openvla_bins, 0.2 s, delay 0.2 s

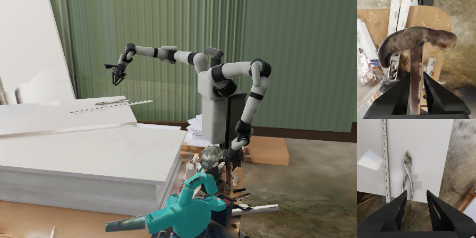R -422 -237 2224, -39 91 14, -45 -32 84, 44. L 261 250 1700, -12 86 50, 98 18 -8, 28. Camera 880, 0 -94 -34

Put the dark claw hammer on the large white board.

128 128 128 128 128 128 127 132 106 137 143 114 109 0
